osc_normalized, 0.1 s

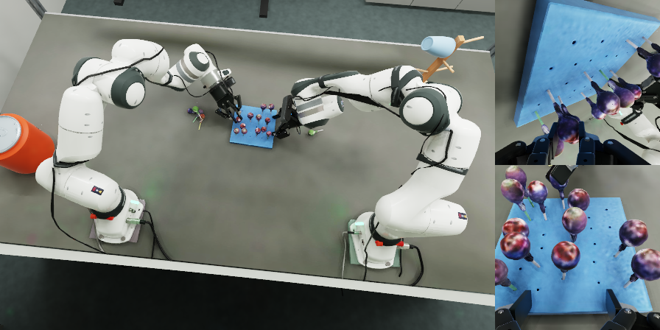R 431 -82 21, 5 67 -74, 100 -7 1, 84. L 423 76 73, -63 -63 -45, 38 -76 53, 26. Camera -200 -5 1206, 34 2 -94, 9 -100 2

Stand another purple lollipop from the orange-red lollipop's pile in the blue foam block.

[0.000, 0.000, 0.000, 0.000, 0.000, 0.000, -0.90, 0.000, 0.000, 0.000, 0.000, 0.000, 0.000, 0.99]
